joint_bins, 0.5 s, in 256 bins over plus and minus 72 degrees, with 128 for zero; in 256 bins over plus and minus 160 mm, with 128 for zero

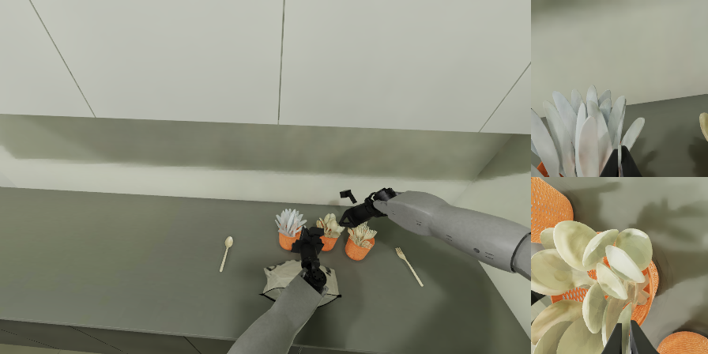R joints -62 -48 89 69 -74 -41 23, 679 -251 148, 20 46 -87, 54 -79 -29, 5. L joints 14 1 -46 -70 6 2 -42, 647 -92 153, 99 0 -11, -2 -97 -22, 1. Torso joints -74. Base. Camera 155 59 864, 74 0 -67, 0 -100 0

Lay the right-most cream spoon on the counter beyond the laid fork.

128 127 128 129 128 128 128 0 128 128 128 128 128 128 128 0 128 128 128 128
